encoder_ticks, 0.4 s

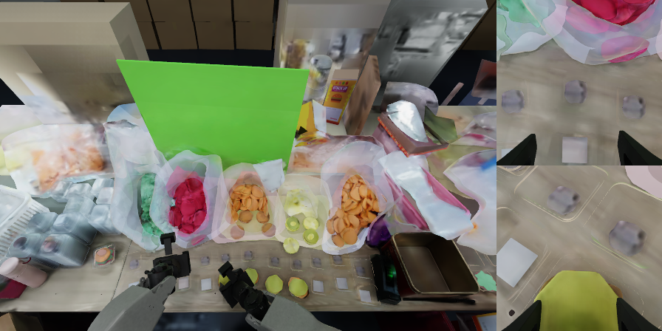R joints -3 -19 63 84 -26 -21 -16, 347 131 38, 50 50 -71, 68 -73 -4, 53. L joints -20 41 -20 -110 68 30 -48, 386 304 134, 48 12 -87, 21 -98 -2, 59. Torso joints -100. Base. Camera 159 59 943, 63 0 -78, 0 -100 0
2016,1829,2762,3002,1754,1804,1871,53,1817,2511,1817,799,2826,2395,1506,59,-100,0,0,2048

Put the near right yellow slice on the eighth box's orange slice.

2015,1829,2762,3002,1754,1804,1872,68,1817,2511,1817,799,2826,2395,1506,59,-100,0,0,2048
